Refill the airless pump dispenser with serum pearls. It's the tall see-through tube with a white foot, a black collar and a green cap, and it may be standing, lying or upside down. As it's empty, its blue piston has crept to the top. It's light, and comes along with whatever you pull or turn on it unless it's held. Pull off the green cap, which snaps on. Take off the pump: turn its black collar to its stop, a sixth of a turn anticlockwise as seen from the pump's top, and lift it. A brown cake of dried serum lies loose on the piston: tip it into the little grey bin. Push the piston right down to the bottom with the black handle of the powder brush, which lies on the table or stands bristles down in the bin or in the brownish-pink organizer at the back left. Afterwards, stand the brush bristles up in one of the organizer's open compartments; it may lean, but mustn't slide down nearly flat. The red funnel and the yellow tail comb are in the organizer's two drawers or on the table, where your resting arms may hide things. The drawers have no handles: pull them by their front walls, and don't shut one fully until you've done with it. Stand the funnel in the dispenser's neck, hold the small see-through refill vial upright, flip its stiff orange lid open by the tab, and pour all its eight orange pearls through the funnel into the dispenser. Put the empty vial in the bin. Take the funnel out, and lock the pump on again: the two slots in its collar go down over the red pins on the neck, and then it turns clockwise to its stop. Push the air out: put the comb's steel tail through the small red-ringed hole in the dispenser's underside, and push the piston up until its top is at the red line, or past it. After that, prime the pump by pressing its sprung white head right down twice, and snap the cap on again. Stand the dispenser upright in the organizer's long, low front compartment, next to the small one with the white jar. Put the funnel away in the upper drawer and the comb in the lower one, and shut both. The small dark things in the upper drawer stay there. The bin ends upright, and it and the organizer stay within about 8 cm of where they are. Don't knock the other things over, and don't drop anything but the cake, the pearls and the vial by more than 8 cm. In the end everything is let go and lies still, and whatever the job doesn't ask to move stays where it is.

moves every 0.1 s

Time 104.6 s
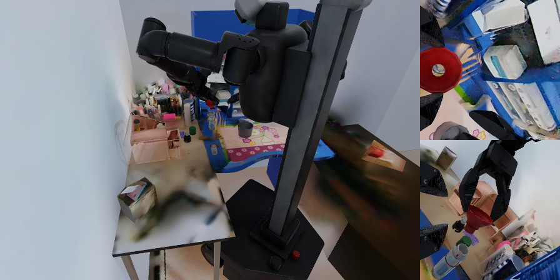C536 R522646548410533473497559581042e656596537 L500650553531574560588502452066e449547456

R507504506532494495500 L502509524480474504490
R508505505532493494500 L500509526483474505490e522507548
R507504505530491494500 L502515516490485503490e513518530
R507504502527491494500 L506518510497496501490
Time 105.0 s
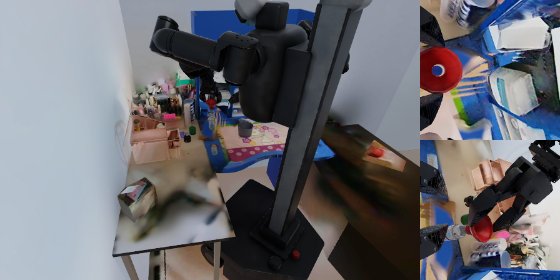C536 R525648551415551484491517598042e659589542 L500655561511586550598500480066e455548472

R505503503521493495500 L501515501
R504503500514494495500 L501506499
R502502500507496497500 Le498506497
Le498506497
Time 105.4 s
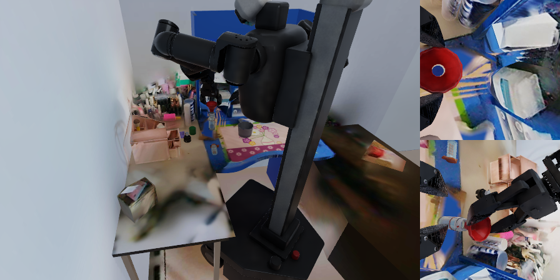C536 R526649552419557487484500599042e659585546 L500657561510587549598500480066e455551473

hold
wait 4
L500502500
L500504500
L501506500
